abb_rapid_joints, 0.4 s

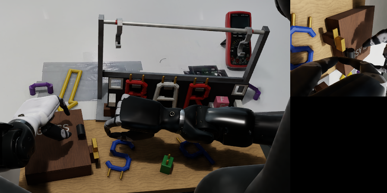R joints -61 -19 74 17 -42 -11 -22, 396 148 84, 9 67 -73, 4 73 68, 0, tips -6 97 165, -5 127 173, -16 96 119, -34 97 119, -51 98 109. L joints -76 70 -110 -24 -34 26 45, 433 238 87, 24 -47 -85, 97 4 26, 44, tips -14 87 171, -15 153 177, 1 103 122, 22 107 121, 38 110 118. Camera -115 202 719, 70 -17 -70, -14 -98 10
T_ROB_R: MoveAbsJ [-60.7,-18.9,74.4,16.6,-41.9,-11.5,-22.0], vmax, fine, tool0;
T_ROB_R: g_MoveTo 0.0;
T_ROB_R: Set_thumb [-5.5,97.2,165.1];
T_ROB_R: Set_index [-5.5,126.5,173.0];
T_ROB_R: Set_middle [-16.3,96.5,119.1];
T_ROB_R: Set_ring [-33.9,97.2,118.7];
T_ROB_R: Set_little [-50.7,97.6,108.6];
T_ROB_L: MoveAbsJ [-75.9,69.8,-109.7,-24.3,-34.1,25.9,45.3], vmax, fine, tool0;
T_ROB_L: g_MoveTo 43.8;
T_ROB_L: Set_thumb [-14.3,87.4,171.0];
T_ROB_L: Set_index [-15.3,153.1,177.4];
T_ROB_L: Set_middle [1.1,103.3,121.7];
T_ROB_L: Set_ring [21.8,106.7,120.8];
T_ROB_L: Set_little [37.6,109.6,117.6];

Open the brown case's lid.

T_ROB_R: MoveAbsJ [-61.8,-19.6,77.3,16.3,-40.6,-9.6,-23.8], vmax, fine, tool0;
T_ROB_R: Set_index [-5.5,126.4,173.0];
T_ROB_L: MoveAbsJ [-79.6,67.8,-114.1,-25.6,-36.5,25.6,47.2], vmax, fine, tool0;
T_ROB_L: g_MoveTo 50.4;
T_ROB_L: Set_thumb [-14.2,88.0,170.9];
T_ROB_L: Set_index [-15.3,152.5,177.3];
